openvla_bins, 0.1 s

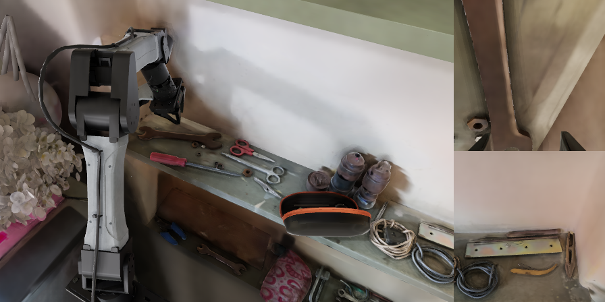R 503 138 404, 39 -18 90, 88 37 -30, 98. L -135 -98 935, 21 55 81, 15 -84 53, 38. Camera 1149, 1 -68 -74

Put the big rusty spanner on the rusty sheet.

128 128 128 128 128 128 255 128 128 128 128 128 128 102
